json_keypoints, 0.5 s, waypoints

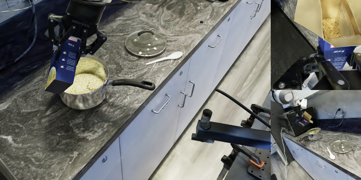R 646 316 258, 23 44 -87, -66 -58 -47, 44. Camera 226 634 699, 38 -55 -75, -83 -56 0
{"arm": {"points": [618.1, 262.6, 361.9, 667.4, 334.0, 273.0, 625.2, 297.1, 242.8]}}

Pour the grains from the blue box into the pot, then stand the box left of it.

{"arm": {"points": [551.8, 312.4, 331.8, 606.9, 352.8, 232.4, 597.9, 332.9, 222.3]}}
